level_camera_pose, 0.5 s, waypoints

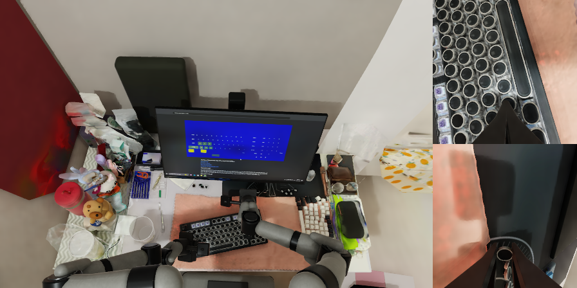R 109 1219 433, 3 77 64, 3 -64 77, 14. L -80 1194 217, 59 78 20, -4 27 -96, 0. Camera 1241, -1 87 49, 100 2 0
R527805358503577564503436577014 L480799304559578520496527404000

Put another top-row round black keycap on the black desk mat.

R527805360503577564503436577029 L479800303558579518496526403000
